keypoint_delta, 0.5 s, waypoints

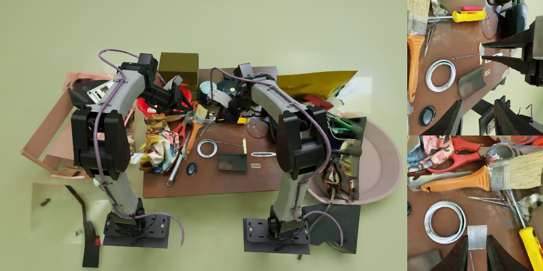R 59 732 477, -53 84 6, 35 15 93, 15. L -54 660 467, 74 67 2, 67 -74 -6, 26. Camera 850, 0 87 48, 100 0 0

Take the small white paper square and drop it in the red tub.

R507466504476479491454468488 L540524517515467489534467485
